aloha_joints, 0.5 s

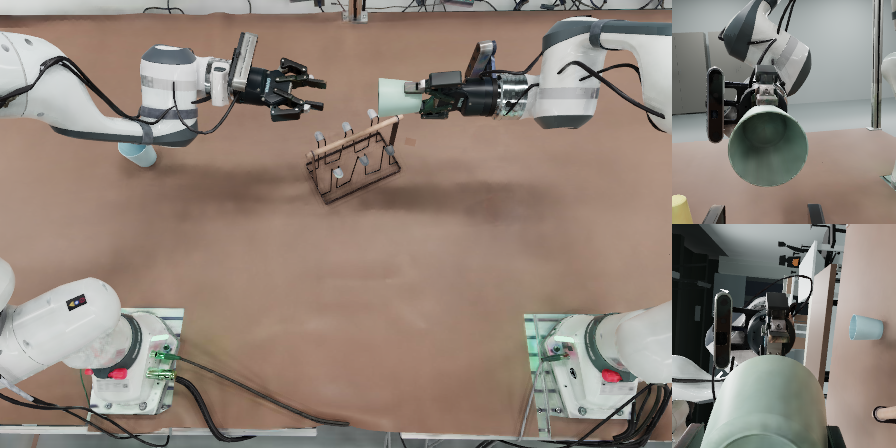R joints 14 9 7 -132 106 107 -60, 465 -95 316, 2 100 -4, 10 -4 -99, 64. L joints 29 26 -54 -121 -85 120 139, 478 80 309, -12 -99 -8, -99 12 -1, 45. Camera -45 25 1040, 32 3 -95, 0 -100 -3
[0.509, 0.449, -0.947, -2.118, -1.487, 2.095, 2.434, 0.53, 0.244, 0.159, 0.129, -2.307, 1.855, 1.861, -1.049, 0.75]

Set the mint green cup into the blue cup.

[0.435, 0.553, -0.960, -2.037, -1.560, 2.143, 2.471, 0.53, 0.281, 0.185, 0.165, -2.280, 1.915, 1.873, -1.061, 0.29]
